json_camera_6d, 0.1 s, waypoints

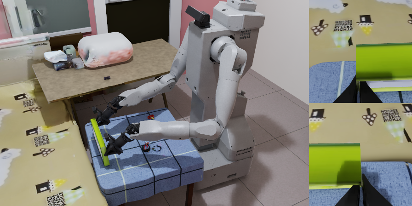R -378 147 1947, -69 70 18, -34 -53 77, 4. L -280 294 1728, -76 64 11, -33 -53 78, 3. Camera 1322, 0 -83 -56
{"right": {"position": [-0.378, 0.147, 1.947], "rotation": [-0.635, -0.477, -0.607, -0.340, -0.533, 0.775], "gripper": 0.004}, "left": {"position": [-0.280, 0.294, 1.728], "rotation": [-0.562, -0.554, -0.615, -0.334, -0.528, 0.781], "gripper": 0.003}}

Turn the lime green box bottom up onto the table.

{"right": {"position": [-0.368, 0.140, 1.948], "rotation": [-0.526, -0.576, -0.625, -0.338, -0.533, 0.776], "gripper": 0.001}, "left": {"position": [-0.270, 0.287, 1.729], "rotation": [-0.445, -0.646, -0.621, -0.326, -0.529, 0.784], "gripper": 0.001}}
